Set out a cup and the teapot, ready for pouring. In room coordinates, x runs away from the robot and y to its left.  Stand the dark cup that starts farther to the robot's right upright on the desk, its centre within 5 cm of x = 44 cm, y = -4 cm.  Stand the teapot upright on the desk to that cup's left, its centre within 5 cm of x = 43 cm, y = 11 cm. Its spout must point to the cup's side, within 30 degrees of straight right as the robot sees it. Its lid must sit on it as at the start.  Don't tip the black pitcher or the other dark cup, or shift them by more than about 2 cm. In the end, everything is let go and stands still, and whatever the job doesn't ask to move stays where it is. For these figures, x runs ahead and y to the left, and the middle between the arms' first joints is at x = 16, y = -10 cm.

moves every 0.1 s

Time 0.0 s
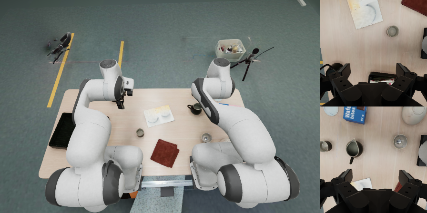C561 R567715376500600497502497400085e570629260 L443712377500600500500500400085e445628258

R500502505 L498502505500496500460
R501504510 L496504511500492500460
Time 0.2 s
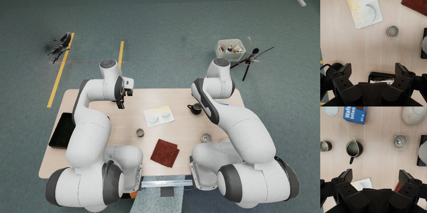C561 R567715376500600497502497400085e570629260 L443712377500600500501500400077e445628259

R503513528 L489511530500478500460
R505522544 L483518548500466500460
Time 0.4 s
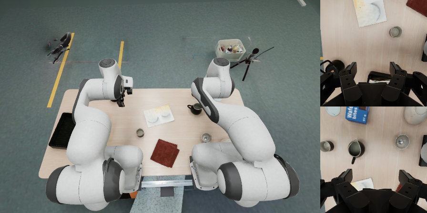C561 R567716379499600499502499400085e570627263 L441713381500600502512502401058e445627262

R507537563 L477530568499453500466
R509549576499500500500 L474540582498444499476
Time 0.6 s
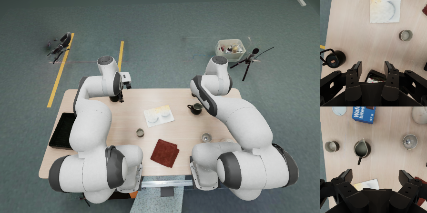C561 R567720387499600500502500400085e570624272 L437716389499600503535503406038e447624271

R511562585 L473551591497438498485
R513571589 L472558597497436498495
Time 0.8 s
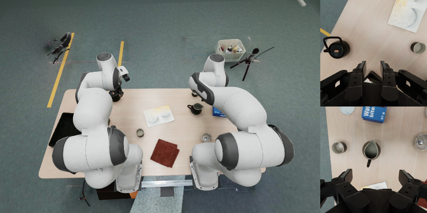C561 R567728399499600501501501400085e570621287 L432722401499600503563503422028e447621287

R514577590497499499500 L472563598498435498500
R514579591 L472564599498435498500
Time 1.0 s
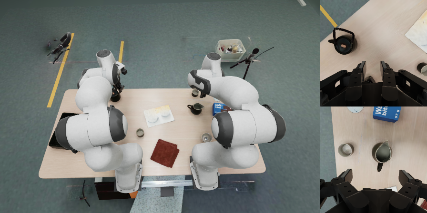C561 R568738411499600500501500400085e570621304 L427731414499600502585502447028e444621304

R514579586 L474564592498434498500
R513579581 L475563585498434499500
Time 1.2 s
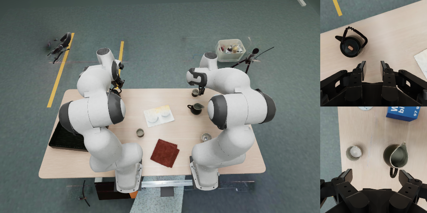C561 R569749422499600500500500400085e570625321 L423740426501600501598500479028e440625320

R511574566500498499500 L480559567499437500500
R510570553 L483555552499439501500
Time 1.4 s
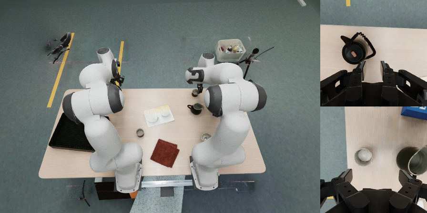C561 R570760431499600499501499400085e570630334 L419749435501600501599499512028e437630331

R508559535 L490544533499448501500
R506548522 L496534520499456501500
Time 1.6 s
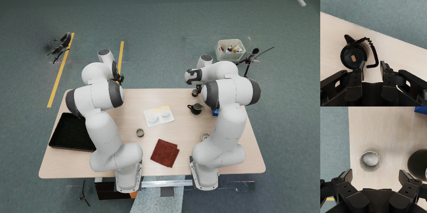C561 R570769436499600499501499400085e570635342 L417756439501600500593500537028e436634338

R505532513 L500521512500470501500
R505519508 L502511508501480501500
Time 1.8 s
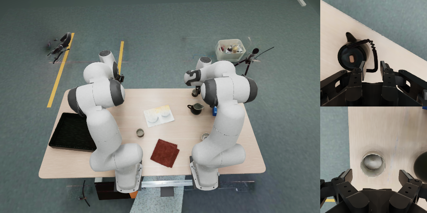C561 R570774437499600499501499400085e570638346 L417759440500600499586501550028e436636341

R504509506 L502505506501489500500
R504504505 L502502505501493500500
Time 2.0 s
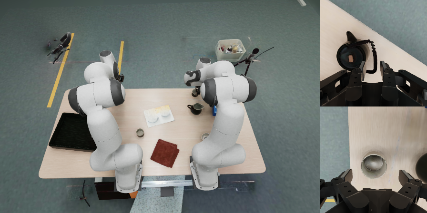C561 R570775437499600499501499400085e570638347 L417760441500600499584501554028e436636341

R504502504 L502502504501496500500
R504503503 L502503503501497500500
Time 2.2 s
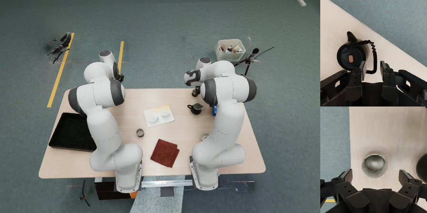C561 R570774438499600499501499400085e570638347 L417759441500600500583500555028e436636341

R504503502 L503503503
R504504502 L502503502
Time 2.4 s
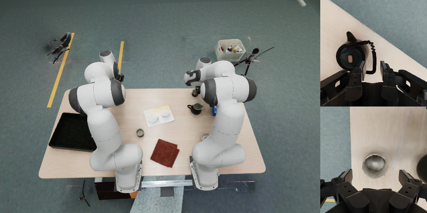C561 R571775438499600500501500400085e570638347 L417760442500600500583500556028e437636341

R503503502 L502503501
R502503501
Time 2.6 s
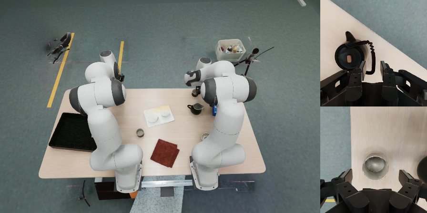C561 R571775438499600500502500400085e570639348 L418760442500600500582500557028e437637342

R501501501
hold
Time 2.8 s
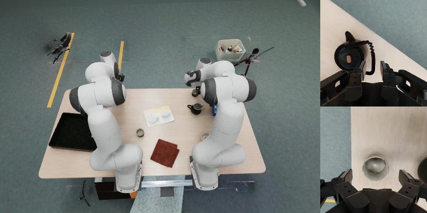C561 R571775438500600500502500400085e570639348 L418760442500600500582500557028e437637342

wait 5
R500503499 L500502501500499500500
R500505498 L499505503500498500500
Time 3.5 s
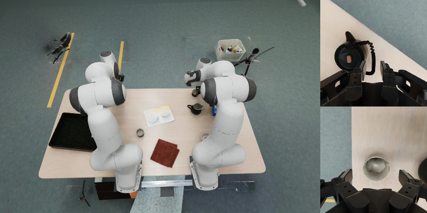C561 R571775439500600500502500400085e570639348 L417760442500600500582500557028e437637342

R500514498 L499513503
R500522499 L499521503
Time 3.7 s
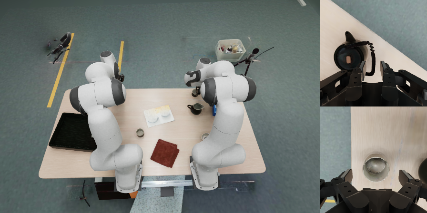C561 R571777438500600500502500400085e570640349 L417762442500600501581500558028e437637343

R500527499 L499526502
R500529499 L499528502
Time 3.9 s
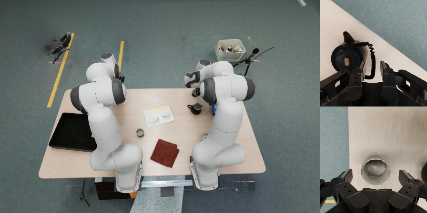C561 R571781438500600500502500400085e570641351 L417765442500600501581500558028e436639344

R500523500 L500522502
R500517501 L500515502
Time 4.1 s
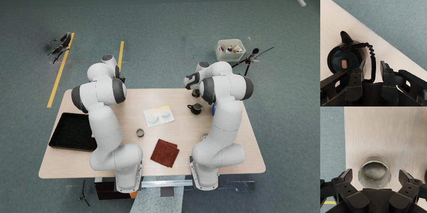C561 R571785437500600499502499400085e570643353 L417769442500600500581500558028e436640346

R500508502 L500507502
R500503503 L500502502
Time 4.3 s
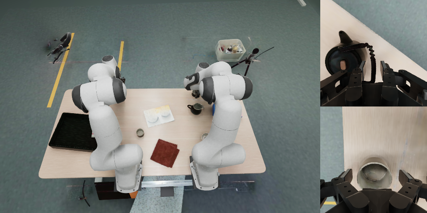C561 R571786438500600499502499400085e570644353 L417770442500600500581500558028e436641347

R500500503501501500460 L500500502500499500472
R500499502501501500460 L500500502500499500472
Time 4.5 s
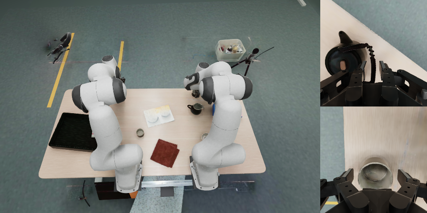C561 R571786438500600500502500400076e570644354 L417770442500600500581500559020e436641347

R500500501500501500460 L500500502500499500475
R500500500500501500460 L500500501500499500485
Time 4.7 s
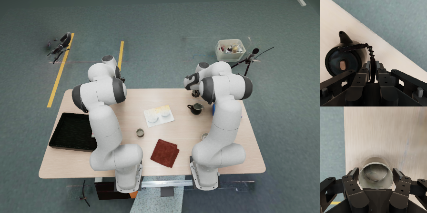C561 R571786438500600500502500400058e570644354 L417770442500600500581500559010e436641347

R500500500500501500460 L500500501500500500491
R500501500500501500460 L500500501500500500491
